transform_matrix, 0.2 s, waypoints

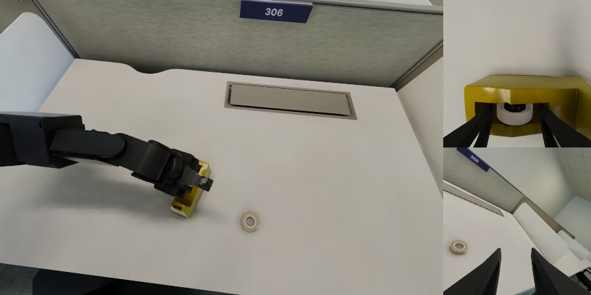R 435 -107 196, 87 49 9, 35 -71 61, 35. L 442 203 63, 33 -7 -94, -70 -69 -19, 52. Camera 452 38 549, 20 40 -89, 91 -41 2
right matrix: -0.362 0.346 0.865 0.435 0.499 -0.712 0.494 -0.107 0.787 0.611 0.085 0.196; gripper: 0.035
left matrix: 0.632 -0.701 0.332 0.442 -0.724 -0.686 -0.072 0.203 0.279 -0.195 -0.940 0.063; gripper: 0.052

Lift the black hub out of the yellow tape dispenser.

right matrix: -0.361 0.347 0.866 0.435 0.500 -0.711 0.493 -0.107 0.787 0.611 0.083 0.196
left matrix: 0.637 -0.696 0.332 0.441 -0.721 -0.690 -0.062 0.204 0.272 -0.200 -0.941 0.060; gripper: 0.048
